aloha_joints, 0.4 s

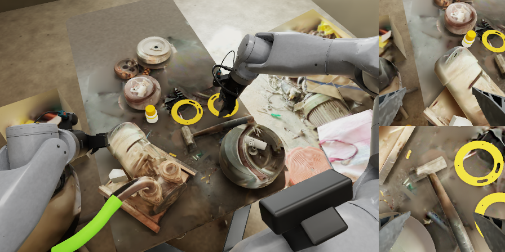R joints 19 -52 -41 -78 75 38 42, 495 -146 162, 7 33 -94, 88 -47 -10, 78. L joints 112 16 -110 -114 -119 47 18, 451 287 274, 52 -18 -83, -28 -96 3, 83. Camera 40 160 867, 50 -21 -84, -39 -92 -1
[1.951, 0.277, -1.926, -1.984, -2.074, 0.817, 0.307, 1.00, 0.324, -0.907, -0.715, -1.359, 1.310, 0.662, 0.730, 0.94]

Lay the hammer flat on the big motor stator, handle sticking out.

[1.951, 0.277, -1.926, -1.984, -2.074, 0.817, 0.307, 1.00, 0.176, -1.269, -0.820, -1.124, 1.046, 0.460, 0.864, 0.68]
